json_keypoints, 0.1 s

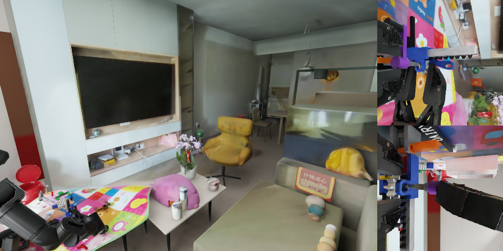R 367 -59 117, 13 99 1, 1 -1 100, 37. L 280 -56 123, 94 13 -31, 13 -99 -1, 20. Camera -243 -1218 1021, 89 39 -24, 41 -91 0
{"right": {"points": [351.1, -177.6, 116.4, 366.8, -58.4, 88.8, 367.3, -59.0, 146.1]}, "left": {"points": [167.1, -71.8, 160.4, 282.7, -76.3, 122.9, 277.5, -36.6, 123.4]}}

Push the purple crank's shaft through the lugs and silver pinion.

{"right": {"points": [351.1, -177.5, 116.5, 367.0, -58.5, 107.4, 367.1, -58.7, 127.4]}, "left": {"points": [170.1, -90.4, 156.8, 284.8, -76.5, 122.8, 280.8, -56.9, 123.0]}}
